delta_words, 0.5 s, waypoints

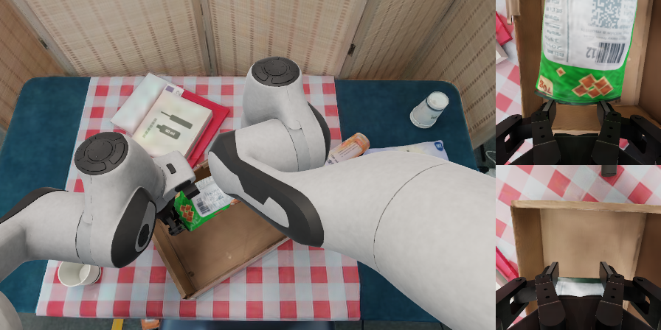R 15 700 298, -7 100 -4, 56 0 -83, 50. L -172 706 192, 6 100 2, 55 -1 -83, 50. Camera 869, -1 92 40, 100 1 0

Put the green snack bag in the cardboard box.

R left 20 down 90 away 20 ccw 2 L down 80 away 10 tipaway 1 ccw 2 open 1
